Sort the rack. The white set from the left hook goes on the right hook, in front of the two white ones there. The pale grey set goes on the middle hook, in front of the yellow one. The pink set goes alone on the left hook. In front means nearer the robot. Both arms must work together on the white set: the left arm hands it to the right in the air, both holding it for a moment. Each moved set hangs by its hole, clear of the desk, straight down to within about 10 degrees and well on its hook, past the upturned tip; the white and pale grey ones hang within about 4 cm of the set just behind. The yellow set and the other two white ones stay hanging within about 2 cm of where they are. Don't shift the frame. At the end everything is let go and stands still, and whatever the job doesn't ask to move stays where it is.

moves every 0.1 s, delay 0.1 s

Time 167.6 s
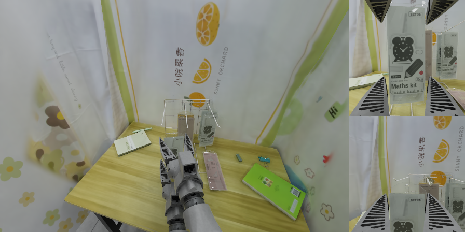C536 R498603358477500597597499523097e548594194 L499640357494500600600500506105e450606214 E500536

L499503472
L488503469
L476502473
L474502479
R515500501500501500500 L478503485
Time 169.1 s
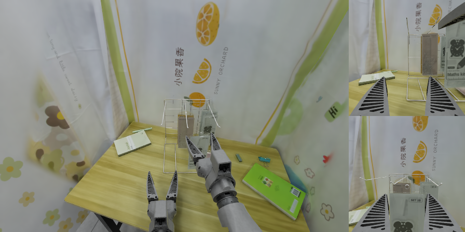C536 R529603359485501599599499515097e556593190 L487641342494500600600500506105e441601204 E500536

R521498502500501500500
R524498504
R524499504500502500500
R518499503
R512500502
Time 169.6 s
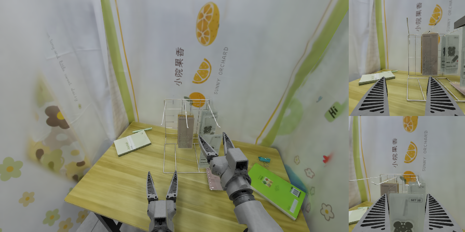C536 R540602361487500599599499513097e559593190 L487641342494500600600500506105e441601204 E500536

R509500504
R508500506
R507499506
R505498506
R504498505
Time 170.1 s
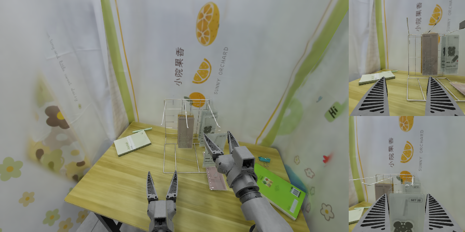C536 R545602363487501599599499513097e560594192 L487641342494500600600500506105e441601204 E500536

R503498505
R503498505
R504498505
R503498504
R501499503
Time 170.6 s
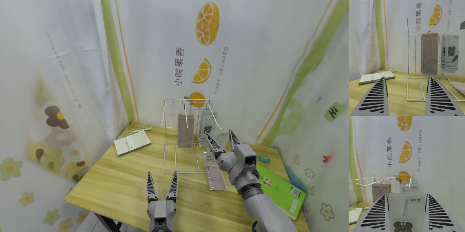C536 R547602364487501599599499513097e561595193 L487641342494500600600500506105e441601204 E500536

hold
hold
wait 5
R500502502
R499504505
R500503507
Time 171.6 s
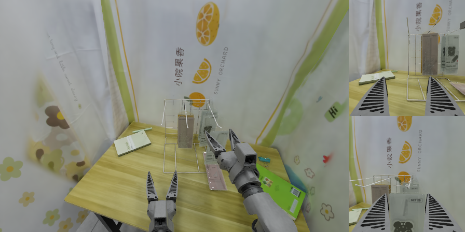C536 R547602366487501599599498513097e561596195 L487641342494500600600500506105e441601204 E500536

R499500507
R499502510
R500504512
R500505513
R500505512
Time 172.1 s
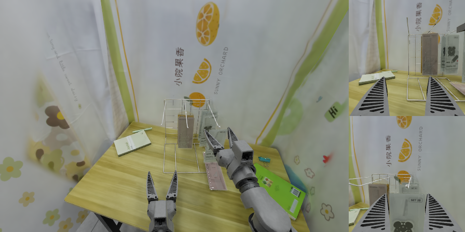C536 R546604370487501599599498513097e561599199 L487641342494500600600500506105e441601204 E500536

R500505512
R500505512
R499503513
R499501513
R499499516
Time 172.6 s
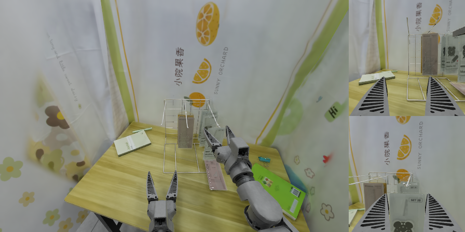C536 R547606376487501599599498513097e560602206 L487641342494500600600500506105e441601204 E500536

R498499519
R498499521
R497499520
R497499513
R497499510
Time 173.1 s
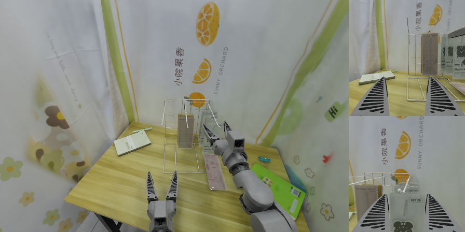C536 R547605385487501599599498513097e559605213 L487641342494500600600500506105e441601204 E500536

R497500510
R497500510
R497499509
R497500506
R497500505
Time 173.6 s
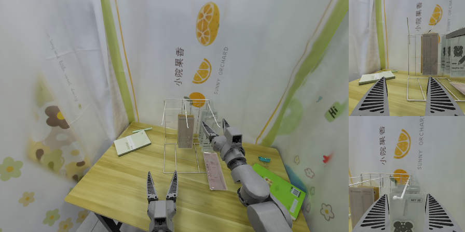C536 R547605389487501599599498513097e559607218 L487641342494500600600500506105e441601204 E500536

R497500505
R497500506
R497500506
R497500504
R497500501
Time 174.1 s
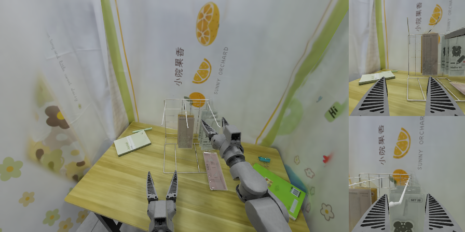C536 R547605392487500599599498513097e559607220 L487641342494500600600500506105e441601204 E500536

R497501500
R497501500
R497501499
R497500499
hold
hold
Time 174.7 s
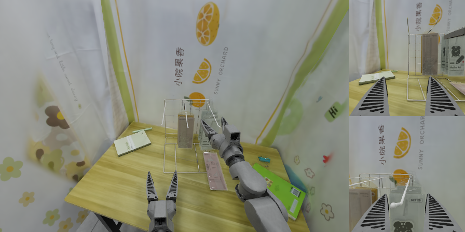C536 R546605392487501599599498513097e559607220 L487641342494500600600500506105e441601204 E500536

hold
hold
R500501500500501500514
R500502500500501500513
R502502499500501500509
R502501497
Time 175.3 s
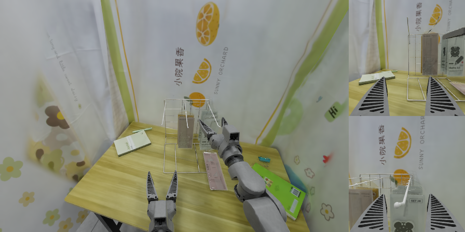C536 R546606392487500599599499513108e558607219 L487641342494500600600500506105e441601204 E500536

R503501484
R504501471
R505503466
R506505469
R506505475
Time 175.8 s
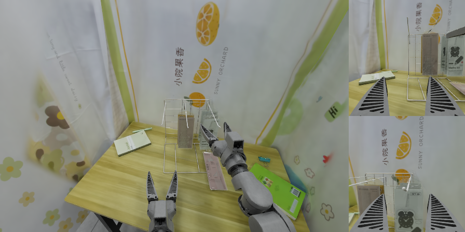C536 R546606380487500599599500513108e559604210 L487641342494500600600500506105e441601204 E500536

R505504480
R505502484
R505502487
R505502490
R505501492
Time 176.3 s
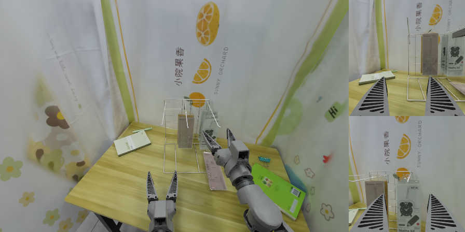C536 R547608373487501599599500513108e560601202 L487641342494500600600500506105e441601204 E500536

R504500493
R504500493
R504501493
R504501494
R504500496
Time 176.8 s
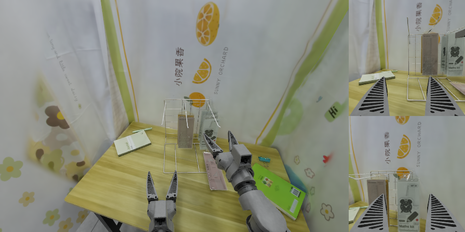C536 R547609369487501599599500513108e560599199 L487641342494500600600500506105e441601204 E500536

R504499498
R503499499
R503499500
R503499500
R502499500
hold
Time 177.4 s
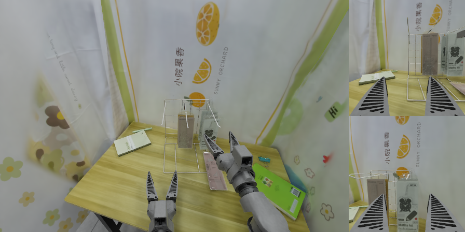C536 R548608369488501599599499512108e560599198 L487641342494500600600500506105e441601203 E500536

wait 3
B498502500
B494505500
B490508500
B487511500
B485513500
B484514500
B484514500
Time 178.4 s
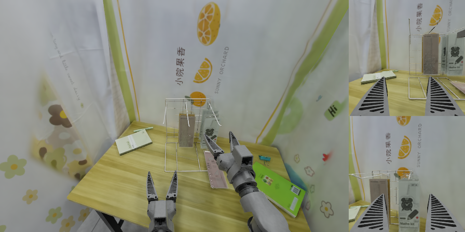C536 R549610369488501599599499512108e561600198 L487642342494500600600500506105e442603203 E500536

B484515500
B484515500
B484515500
B483515500
B483515500
